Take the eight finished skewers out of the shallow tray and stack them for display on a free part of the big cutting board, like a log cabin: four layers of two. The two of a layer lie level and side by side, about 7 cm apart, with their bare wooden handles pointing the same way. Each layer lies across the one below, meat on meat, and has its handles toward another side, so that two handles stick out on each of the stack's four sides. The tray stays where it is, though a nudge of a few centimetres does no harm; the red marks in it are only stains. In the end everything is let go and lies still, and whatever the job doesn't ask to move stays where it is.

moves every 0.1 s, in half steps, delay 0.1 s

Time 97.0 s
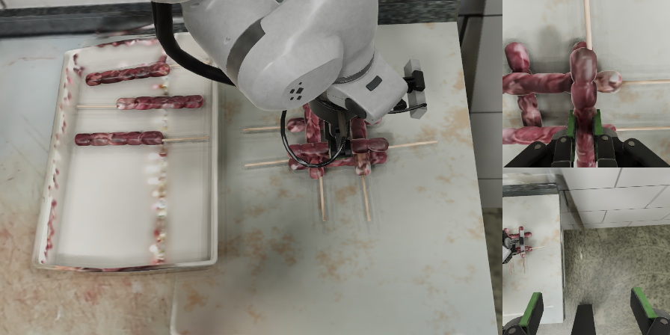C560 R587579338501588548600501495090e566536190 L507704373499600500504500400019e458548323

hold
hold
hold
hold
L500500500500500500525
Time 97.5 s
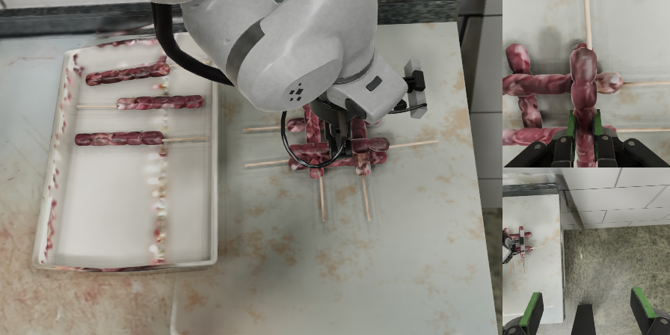C560 R587579338501588548600501495090e566536190 L507704373500600500504500400019e458549324

L500498500500500500525
L500498500500500500525
L499498498500500500516
L499480498500500500506
L499460498
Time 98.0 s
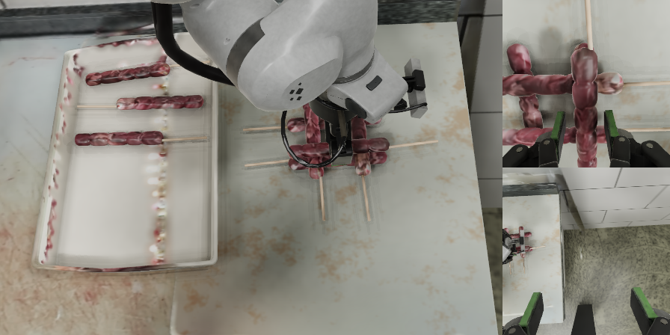C560 R587579338501588548600501495090e566536190 L507704373500600500504500400044e458548323

L475440502
L452422502
L419430499496502501500
L394442492493504502500
L383458489493506502500
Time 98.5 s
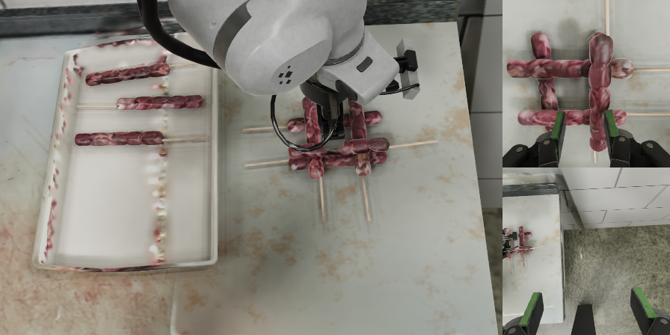C560 R587579338501588548600501495090e566536190 L501696378501600503505503400044e453544321

L384470485493506502500
L391476483494506500500
L396480485494506500500
L428480483494506498500
L429482487497506497500
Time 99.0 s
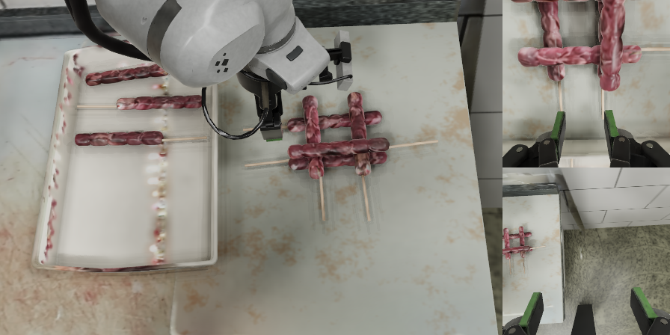C560 R587579338501588548600501495090e566536190 L481695380499600501504501400044e444540320

L426482489497506497500
L415482492497506497500
L402482495497506497500
L398482495499506498500
L398482495499506498500
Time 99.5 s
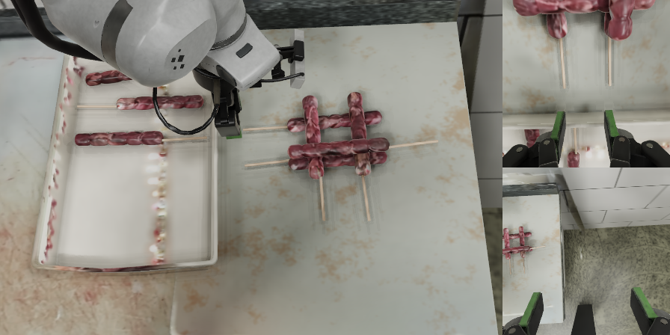C560 R587579338501588548600501495090e566536190 L468695382499600501503501400044e437539320

L430482490499506498500
L432482490499506498500
L427484493499508498500
L414484496499508498500
L432484492499506498500
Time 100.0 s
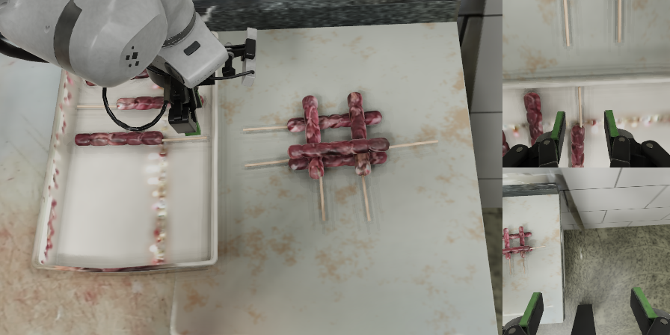C560 R587579338501588548600501495090e566536190 L453694384499600501501501400044e429539319

L427486495499506498500
L424488496499506498500
L415488500499506498500
L406494504499506498500
L405500506499506498500
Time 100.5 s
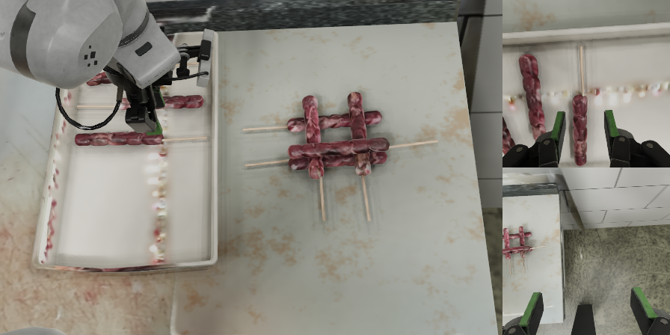C560 R587579338501588548600501495090e566536190 L438694385499600501500501400044e422539317

L420504505497506497500
L437514504497504497500
L451520504497504495500
L462524502495504495500
L477520502497504495500
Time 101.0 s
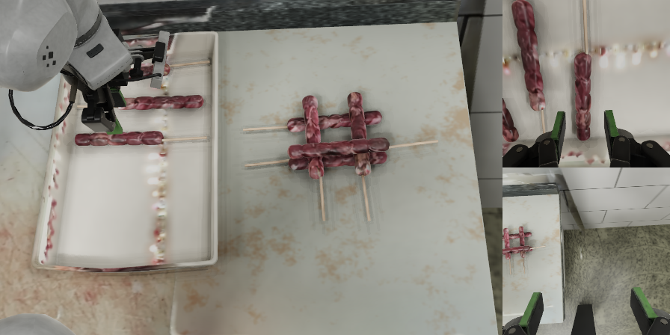C560 R587579338501588548600501495090e566536190 L424695387498600502499502400044e416540316

L483522502497504495500
L487522501497504497500
L490524499497504497500
L490522499497504497500
L492524500499504498500
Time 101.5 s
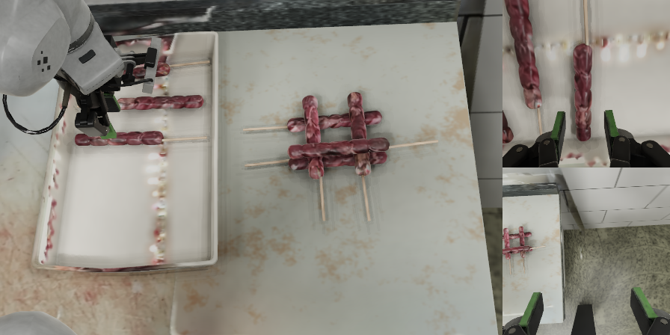C560 R587579338501588548600501495090e566536190 L421699387499600501499501400044e414543318

L496522501499506498500
L498524501499506498500
L499518502499506498500
L499512502
L498508501
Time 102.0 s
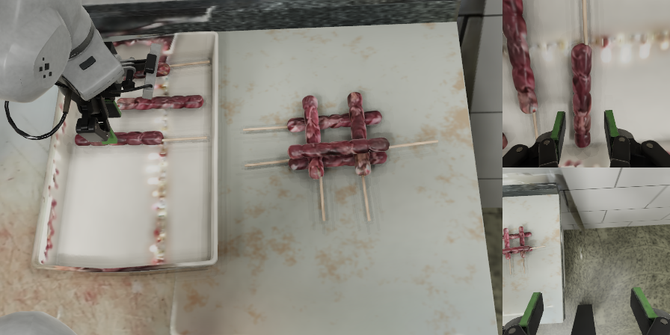C560 R587579338501588548600501495090e566536190 L420702387500600500499500400044e413545319

L498504501
hold
hold
hold
hold
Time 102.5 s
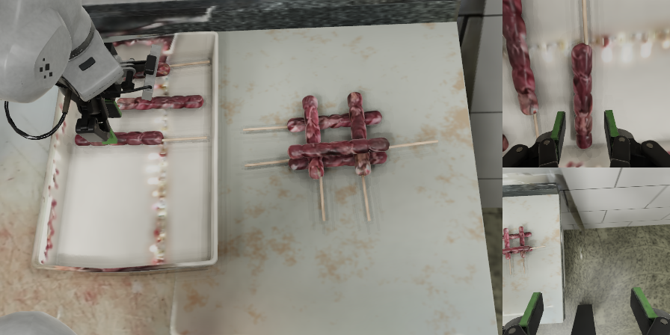C560 R587579338501588548600501495090e566536190 L420702387500600500497500400044e413546320

hold
hold
hold
L499514502
L497526503
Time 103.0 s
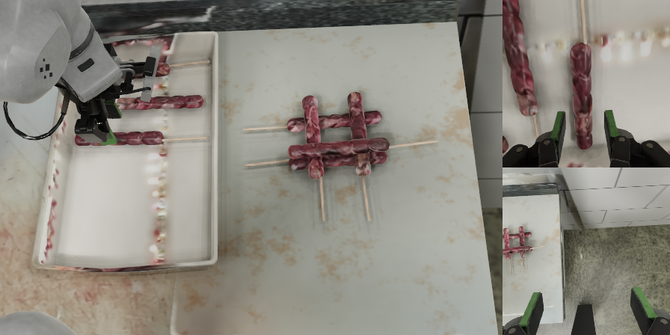C560 R587579338501588548600501495090e566536190 L420703387500600500497500400044e413547320

L497532505
L497534505
L498532506
L501528504
L501522504
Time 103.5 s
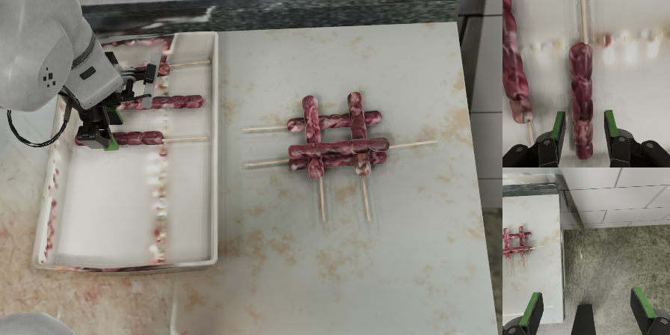C560 R587579338501588548600501495090e566536190 L419708387501600499497499400044e412550322

L501520504
L501520504
L501518504
L501514504
L499508502
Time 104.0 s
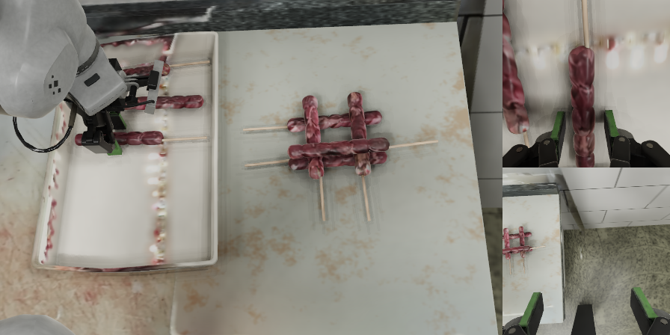C560 R587579338501588548600501495090e566536190 L419712387501600499497499400044e412553324

hold
hold
hold
hold
hold
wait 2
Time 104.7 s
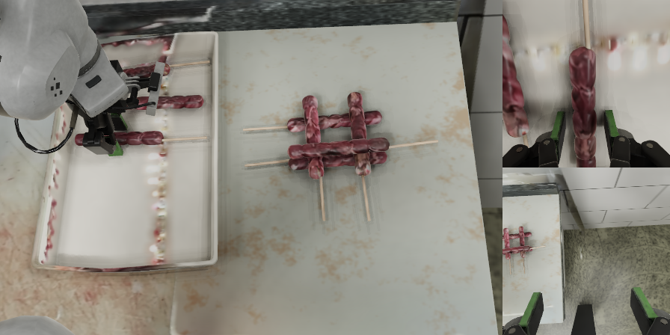C560 R587579338501588548600501495090e566536190 L419712387501600500497500400044e412554324

hold
hold
L500498500500498500460
L502498501500498500460
L500498500500498500460
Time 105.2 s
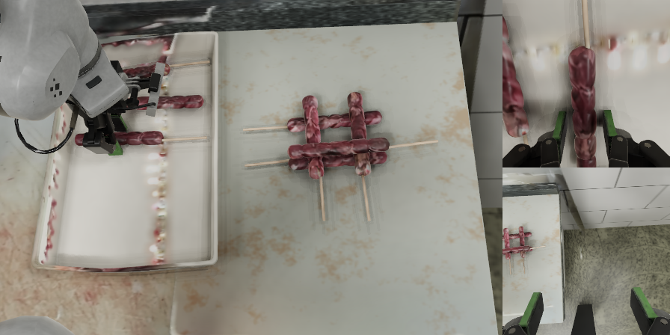C560 R587579338501588548600501495090e566536190 L419712388500600500496500400036e412554324

L500496500500500500470
L502496501500500500479
L500496500500500500480
L500478500500500500480
L500458500
L500424500
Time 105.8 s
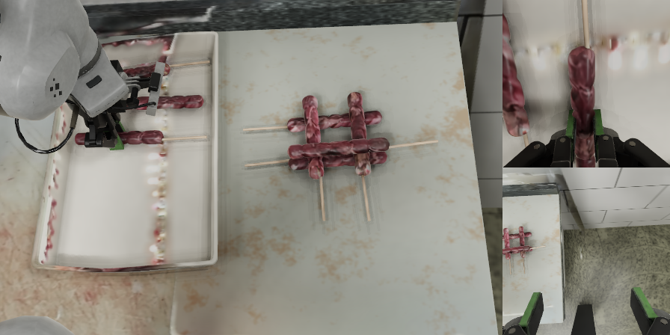C560 R587579338501588548600501495090e566536190 L419712388500600500497500400020e413553324

L501392496
L527372484
L550362474
L575390468494498498490
L590420464492498500490
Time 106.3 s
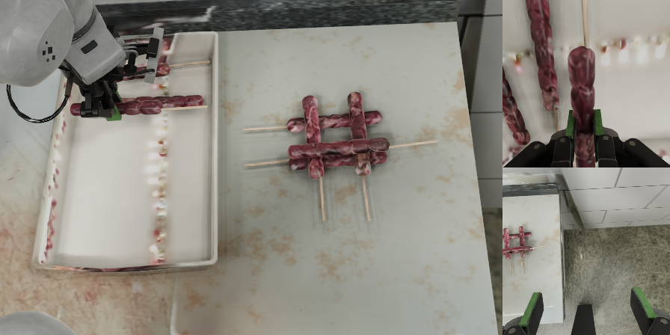C560 R587579338501588548600501495090e566536190 L425694393500600504497504400020e415543318

L595450463492496500490
L567472466492496500490
L568482471492496500490
L569486475494496500490
L580486478494496500490
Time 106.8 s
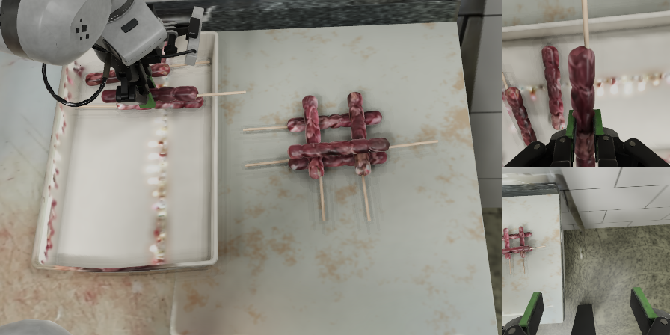C560 R587579338501588548600501495090e566536190 L439689391500600503497503400020e422538316

L563484480494496500490
L569484483494496500490
L571484484494496500490
L580486486493496502490
L561486487493496502490
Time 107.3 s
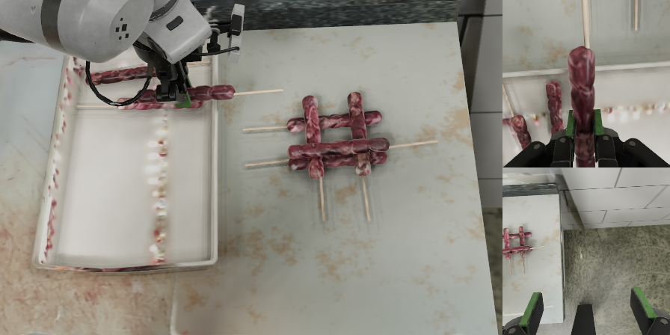C560 R587579338501588548600501495090e566536190 L453689390501600503499503400020e428538318

L567486491495496503490
L571486496496496501490
L580488496496496501490
L561490496493496502490
L565494497493496502490
